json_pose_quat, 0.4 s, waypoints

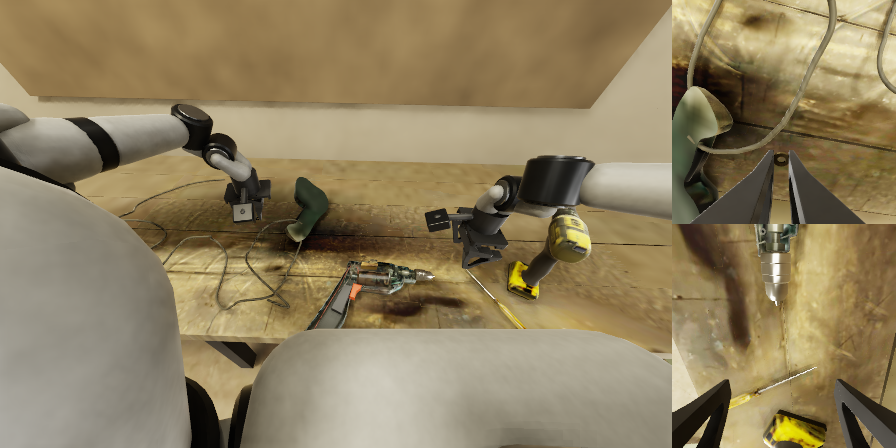R 365 -236 132, -1 1 -100, 99 -13 -2, 71. L 483 266 128, 0 1 -100, -18 98 1, 10. Base. Camera 62 61 535, 69 -1 -72, 0 -100 1
{"right": {"position": [0.365, -0.236, 0.132], "rotation": [0.007, -0.750, -0.661, 0.004], "gripper": 0.071}, "left": {"position": [0.483, 0.266, 0.128], "rotation": [0.003, -0.090, 0.996, 0.004], "gripper": 0.010}, "base": [0.000, 0.000, 0.000]}

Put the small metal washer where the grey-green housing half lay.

{"right": {"position": [0.365, -0.236, 0.131], "gripper": 0.072}, "left": {"position": [0.484, 0.313, 0.118], "rotation": [0.008, -0.039, 0.999, 0.006], "gripper": 0.004}, "base": [0.000, 0.000, -0.001]}
